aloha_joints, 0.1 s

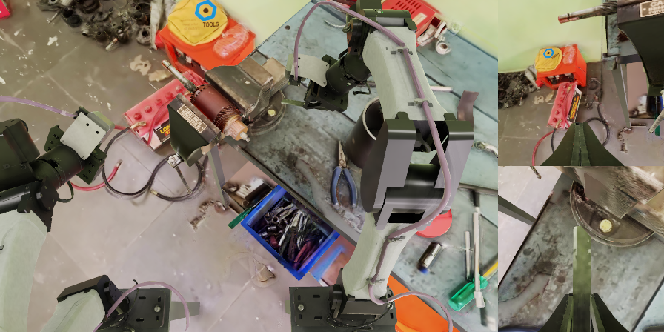R joints -2 117 102 -72 -26 -79, 404 -172 159, 6 45 -89, 98 -21 -4, 11. L joints 19 62 36 -16 33 50, 317 239 193, 77 -33 -55, -56 -76 -34, 0. Camera 9 -47 816, 36 1 -93, -1 -100 -1
[0.323, 1.085, 0.632, -0.272, 0.585, 0.868, 0.00, -0.040, 2.047, 1.781, -1.265, -0.460, -1.377, 0.13]

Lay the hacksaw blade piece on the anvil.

[0.361, 1.165, 0.539, -0.002, 0.721, 1.009, 0.00, 0.001, 2.014, 1.849, -1.240, -0.451, -1.175, 0.00]
